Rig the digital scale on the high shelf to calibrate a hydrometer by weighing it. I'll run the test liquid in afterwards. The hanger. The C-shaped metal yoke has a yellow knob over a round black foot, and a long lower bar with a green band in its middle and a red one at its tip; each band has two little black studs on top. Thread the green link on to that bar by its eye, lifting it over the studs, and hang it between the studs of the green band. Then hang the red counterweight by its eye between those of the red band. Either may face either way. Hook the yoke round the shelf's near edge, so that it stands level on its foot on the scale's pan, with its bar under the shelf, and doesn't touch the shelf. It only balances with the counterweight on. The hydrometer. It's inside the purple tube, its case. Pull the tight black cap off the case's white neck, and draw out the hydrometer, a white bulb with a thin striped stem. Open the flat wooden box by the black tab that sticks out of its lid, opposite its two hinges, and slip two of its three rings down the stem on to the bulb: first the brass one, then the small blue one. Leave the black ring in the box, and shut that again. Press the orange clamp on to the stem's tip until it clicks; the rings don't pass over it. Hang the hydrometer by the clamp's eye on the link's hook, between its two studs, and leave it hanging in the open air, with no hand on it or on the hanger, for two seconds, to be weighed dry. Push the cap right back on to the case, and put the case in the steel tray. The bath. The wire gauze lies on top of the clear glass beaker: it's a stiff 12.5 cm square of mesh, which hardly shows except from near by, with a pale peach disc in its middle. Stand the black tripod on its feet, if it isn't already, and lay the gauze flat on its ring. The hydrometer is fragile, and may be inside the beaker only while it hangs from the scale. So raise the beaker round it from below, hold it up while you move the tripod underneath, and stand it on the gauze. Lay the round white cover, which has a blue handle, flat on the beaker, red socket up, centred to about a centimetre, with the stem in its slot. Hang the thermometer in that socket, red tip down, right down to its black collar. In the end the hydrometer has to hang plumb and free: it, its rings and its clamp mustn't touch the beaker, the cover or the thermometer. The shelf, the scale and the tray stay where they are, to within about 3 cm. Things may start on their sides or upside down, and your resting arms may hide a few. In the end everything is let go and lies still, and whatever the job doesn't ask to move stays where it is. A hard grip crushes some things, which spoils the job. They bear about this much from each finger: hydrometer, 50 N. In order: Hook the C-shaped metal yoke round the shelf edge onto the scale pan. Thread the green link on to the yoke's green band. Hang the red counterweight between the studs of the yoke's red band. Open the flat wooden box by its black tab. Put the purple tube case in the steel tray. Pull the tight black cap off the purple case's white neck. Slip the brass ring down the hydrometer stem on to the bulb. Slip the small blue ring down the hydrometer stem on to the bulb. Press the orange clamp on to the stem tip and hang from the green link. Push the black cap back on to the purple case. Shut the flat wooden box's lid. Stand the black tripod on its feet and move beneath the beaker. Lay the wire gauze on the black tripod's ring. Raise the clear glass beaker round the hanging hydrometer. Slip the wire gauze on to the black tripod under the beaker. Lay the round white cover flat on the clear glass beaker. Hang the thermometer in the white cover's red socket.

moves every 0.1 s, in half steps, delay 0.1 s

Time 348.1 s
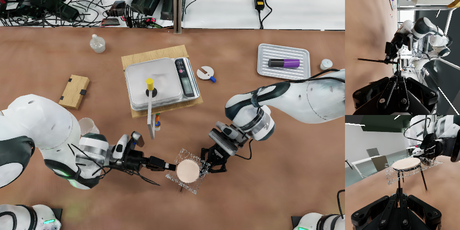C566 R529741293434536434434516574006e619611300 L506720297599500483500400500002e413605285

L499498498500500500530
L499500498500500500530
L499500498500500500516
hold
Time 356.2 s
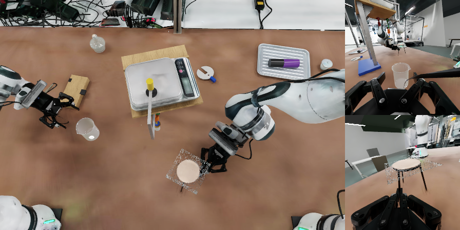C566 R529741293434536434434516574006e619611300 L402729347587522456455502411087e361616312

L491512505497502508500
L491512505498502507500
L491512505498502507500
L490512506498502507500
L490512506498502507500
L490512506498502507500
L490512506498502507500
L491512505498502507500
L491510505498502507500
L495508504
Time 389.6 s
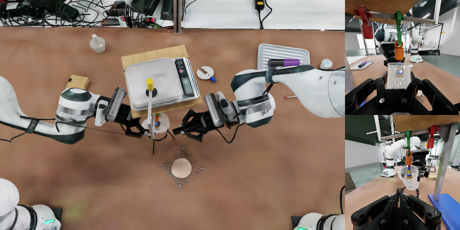C566 R504710327406521474475504597005e624604294 L491705333596511475475500403068e335639315

R495490504507508502500
R495490504507508502495
R497490505507506502514
R497490505507506502500
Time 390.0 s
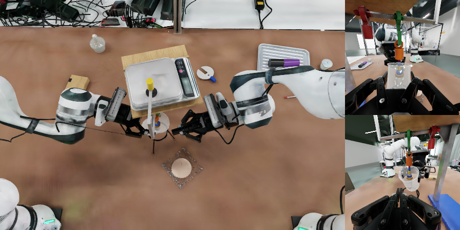C566 R503710326405521475476503597005e624604293 L491705333596511475475500403068e335639315

R497490505507506502500
R497490505507506502489
R497490505507506502486
R497490505507506502487
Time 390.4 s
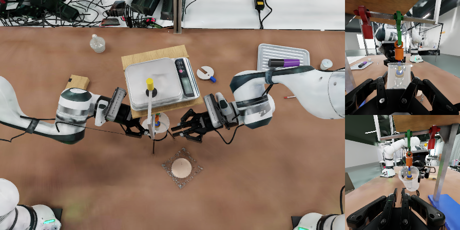C566 R503710326405521476476503597012e624604293 L491705333596511475475500403068e335639315

R497490505507506502500
R498492504506506500500
R500494500
R503496497
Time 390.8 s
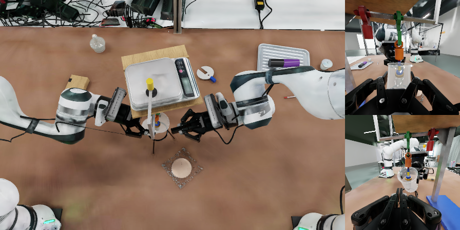C566 R502709327404520478478501598005e624604293 L491705333596511475475500403068e335639315

R504496499
R503496500
R503496500
R503496500
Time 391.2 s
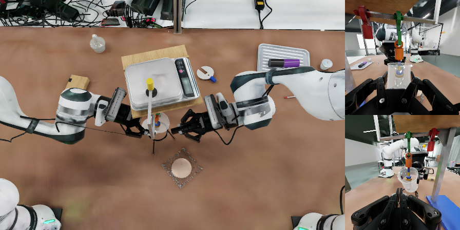C566 R502709327404520479478501598005e624603292 L491705333596511475474500403068e335639315

R503496500
R503496500
R503496500
hold
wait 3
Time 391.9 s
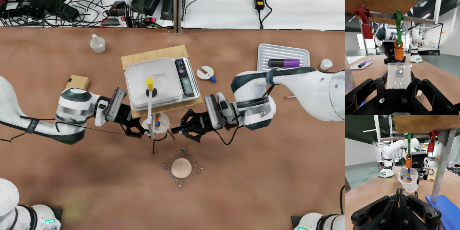C566 R502708327404521479479500598005e624602291 L491705333596511475474500403068e335639315

hold
hold
hold
hold
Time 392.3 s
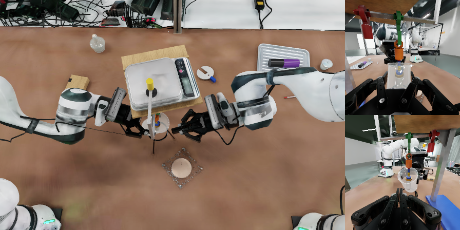C566 R503708327404521479479500598005e623602291 L491705333596511475474500403068e335639315

hold
R497500500 L502500499
R496498501
R491494502 L503500497
R487492503 L504500499
R485488505 L504500499
R482484507 L506500500
R484482509 L506500500e495518504
R483480511 L506500500e494518505
R485480510 L506500500
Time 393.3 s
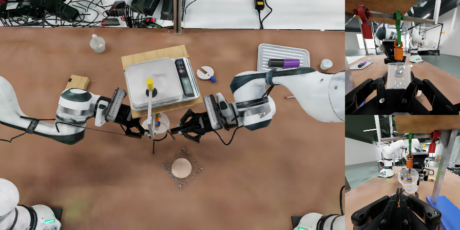C566 R501708326404521479478499598005e623602290 L491705332596511474474500403068e335639315

R485478510 L506500500
R487478509 L506500500
R487478509 L506500500
R487478509 L507500502
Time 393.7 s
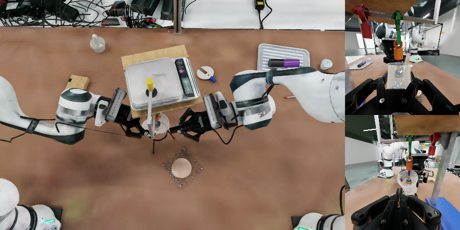C566 R501706327404521479478498598005e623601289 L491706332596511474474500403068e335639315

R487478509 L505500503
R484478509 L504500502
R484478509
R482478507e492496491
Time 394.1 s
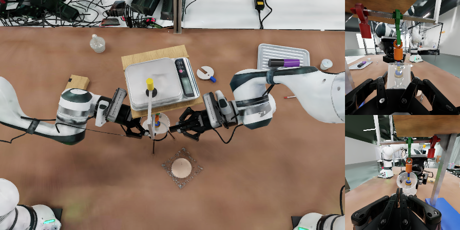C566 R501705327404521479478498598005e623601288 L492706332596512474474500403068e334640316

R482478507e491496492 Le491520502
R481476508 Le491520502
R479472510
R477470509
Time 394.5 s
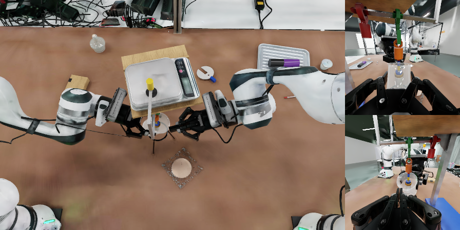C566 R500704327405522479478499598005e622600287 L492706332596512474474500403068e334641316

R477470509
R477474509 L503498497
R478476508 L502496496
R482480507 L503496495
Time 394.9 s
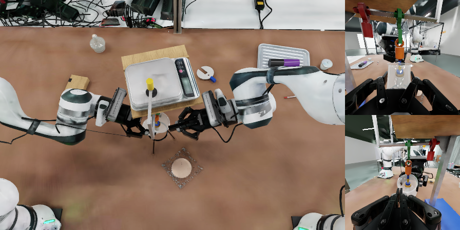C566 R500703327405522480479498598005e622600286 L492706333596512475475500403068e333643316

R487482506 L503496495
R493484504 L503496495
R498484501 L503496495
R503484500 L503496495
R507484499 L503496495
R510486499 L502498496
